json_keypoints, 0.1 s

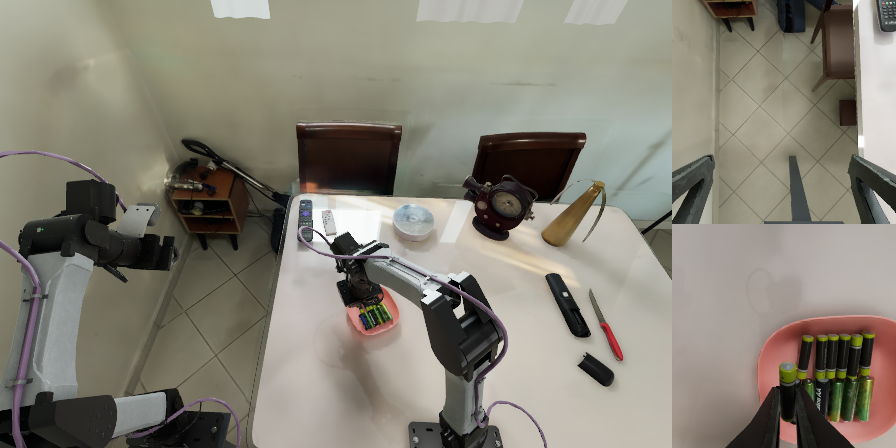R 312 -90 70, 13 4 -99, 40 -92 1, 10. L 277 356 305, 48 1 -88, -1 -100 -2, 90. Camera -109 -49 885, 64 2 -76, 4 -100 0
{"right": {"points": [296.8, -95.0, 188.8, 306.0, -76.4, 69.7, 317.7, -103.6, 70.1]}, "left": {"points": [219.0, 355.0, 410.2, 276.3, 301.2, 304.3, 277.7, 410.7, 306.1]}}

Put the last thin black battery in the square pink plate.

{"right": {"points": [301.2, -96.8, 183.6, 311.6, -78.7, 64.8, 321.4, -100.7, 64.8]}, "left": {"points": [218.8, 355.1, 410.2, 276.2, 301.4, 304.3, 277.5, 411.0, 306.1]}}
